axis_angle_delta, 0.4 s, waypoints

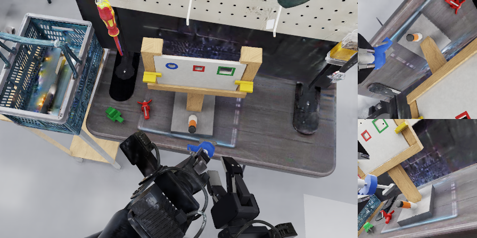R 359 -20 213, 86 38 -33, -47 36 -81, 51. L 372 29 221, 66 -23 -72, 48 -60 64, 15. Camera 231 46 857, 32 7 -94, 21 -98 0

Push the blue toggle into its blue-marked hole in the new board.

right position: 0.7 0.7 0.7; rotation: -0.56 -0.76 0.32 17.8; gripper: 5.2
left position: 0.6 0.8 1.3; rotation: 0.82 -0.49 -0.31 17.4; gripper: 0.0
